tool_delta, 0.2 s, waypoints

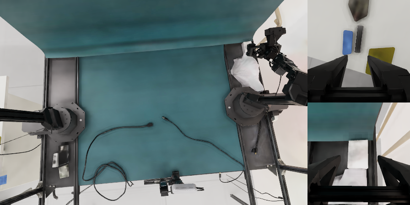R 528 912 510, -6 69 72, 100 -2 9, 62. L -863 953 -48, -36 92 -14, -39 -1 92, 32. Camera 1007, -1 98 22, 100 1 0

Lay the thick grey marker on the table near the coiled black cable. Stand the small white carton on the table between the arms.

R498500513499501500499 L512503509498504504499
